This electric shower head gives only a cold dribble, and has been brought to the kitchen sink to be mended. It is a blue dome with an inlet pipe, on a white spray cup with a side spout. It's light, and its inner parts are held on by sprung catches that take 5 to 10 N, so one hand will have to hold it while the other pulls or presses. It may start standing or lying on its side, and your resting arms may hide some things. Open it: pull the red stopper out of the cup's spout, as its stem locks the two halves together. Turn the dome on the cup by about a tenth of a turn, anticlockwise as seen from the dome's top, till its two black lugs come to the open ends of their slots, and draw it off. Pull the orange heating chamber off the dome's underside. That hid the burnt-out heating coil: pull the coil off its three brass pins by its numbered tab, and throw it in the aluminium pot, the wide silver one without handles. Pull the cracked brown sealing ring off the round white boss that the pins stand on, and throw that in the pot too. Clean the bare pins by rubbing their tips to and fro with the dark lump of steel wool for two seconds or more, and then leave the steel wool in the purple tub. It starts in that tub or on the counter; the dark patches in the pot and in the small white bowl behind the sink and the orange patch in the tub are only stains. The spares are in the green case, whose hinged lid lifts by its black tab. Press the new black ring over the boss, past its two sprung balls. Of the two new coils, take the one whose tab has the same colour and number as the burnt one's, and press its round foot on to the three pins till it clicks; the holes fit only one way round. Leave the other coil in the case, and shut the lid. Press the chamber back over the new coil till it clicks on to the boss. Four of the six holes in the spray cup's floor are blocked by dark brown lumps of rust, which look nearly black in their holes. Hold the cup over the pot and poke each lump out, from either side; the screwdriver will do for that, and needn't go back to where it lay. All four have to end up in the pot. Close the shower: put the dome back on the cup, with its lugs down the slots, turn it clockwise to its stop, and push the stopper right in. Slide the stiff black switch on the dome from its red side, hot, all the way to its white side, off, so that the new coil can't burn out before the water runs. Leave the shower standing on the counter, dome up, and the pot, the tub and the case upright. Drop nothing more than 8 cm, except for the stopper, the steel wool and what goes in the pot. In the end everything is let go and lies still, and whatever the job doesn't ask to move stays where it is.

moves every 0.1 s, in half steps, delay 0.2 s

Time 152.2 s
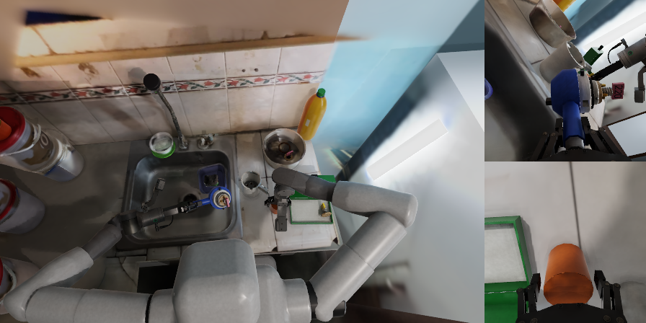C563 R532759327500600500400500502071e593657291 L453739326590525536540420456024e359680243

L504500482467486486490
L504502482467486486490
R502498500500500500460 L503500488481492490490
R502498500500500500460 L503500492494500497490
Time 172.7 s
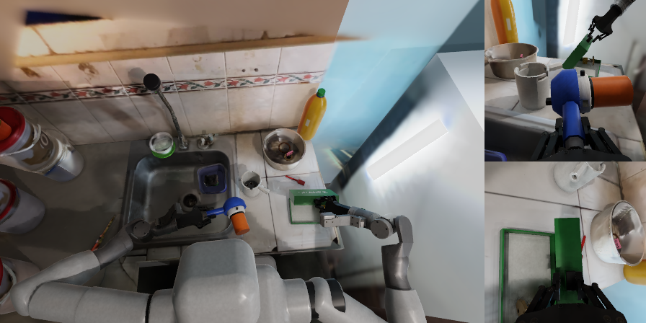C563 R567735321443565551500438579020e602702209 L468737315594514530531493405024e359681247

R500514480508500501500 L506500499512504503490
R500514484506500501500 L506500499514504504490
R498516484512500499500 L508498499522504503490e500510500
R499522478512502501500 L510496497524504503490e502510502
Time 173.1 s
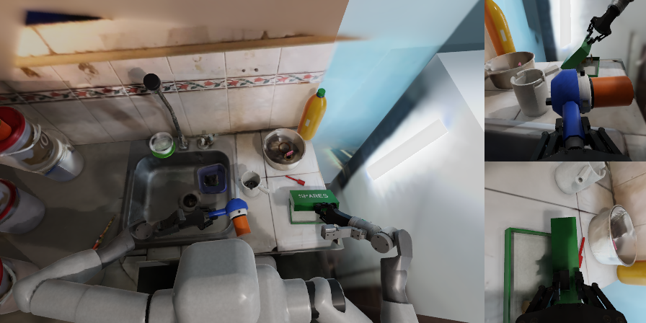C563 R567738317442558557500430572020e596703201 L470737314595513529528506404024e360682248

R498522480512500501510 L510498497524502503490
R498522482512500501510 L510496497524504503490
R498522482512502501507 L511498493522506505490
R500524484510502501510 L510498497524504505490
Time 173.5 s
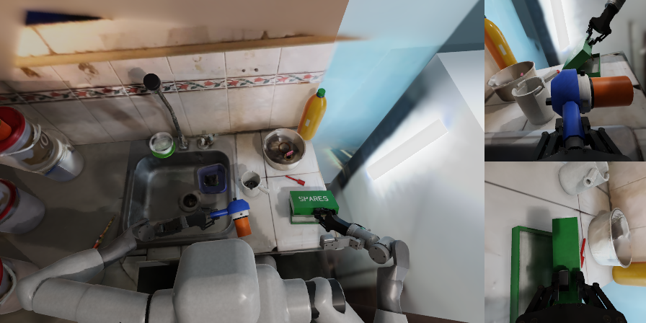C563 R566742313442553561500424565025e589707195 L472737313595511528524524406024e360683249

R500524486510502501509 L510496499526504503490
R501524488510500501506 L510496497524504501490
R501526490508500503506 L510496497524504503490
R501528494506502503505 L510496497524504503490
